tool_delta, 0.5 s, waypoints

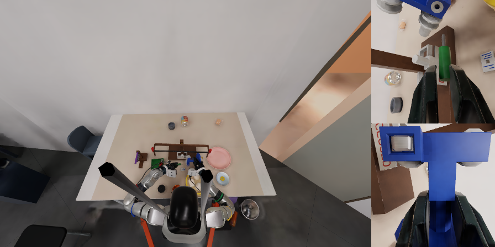R 57 930 423, -42 16 89, 16 -96 25, 20. L -61 948 388, 74 41 53, 1 78 -62, 11. Camera 1077, 0 78 63, 100 0 0

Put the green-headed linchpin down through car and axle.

R492502503496492494480 L512489500503502519489
